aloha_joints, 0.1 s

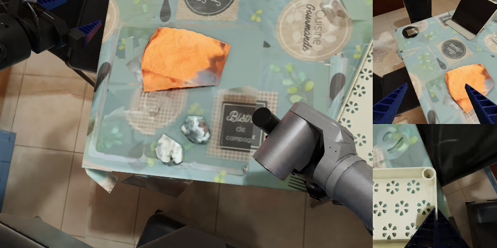R joints -64 -47 87 -92 -55 88 74, 310 -302 27, -3 -54 -84, -100 7 0, 2. L joints -2 30 23 -125 46 73 101, 439 330 237, 78 -19 -59, -24 -97 -1, 103. Camera 220 -149 858, 11 26 -96, 37 -90 -20
[-0.038, 0.517, 0.406, -2.187, 0.805, 1.273, 1.755, 1.00, -1.123, -0.818, 1.517, -1.601, -0.967, 1.530, 1.297, 0.02]

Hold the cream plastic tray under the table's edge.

[-0.038, 0.517, 0.406, -2.187, 0.805, 1.273, 1.755, 1.00, -1.126, -0.824, 1.516, -1.614, -0.969, 1.535, 1.302, 0.00]
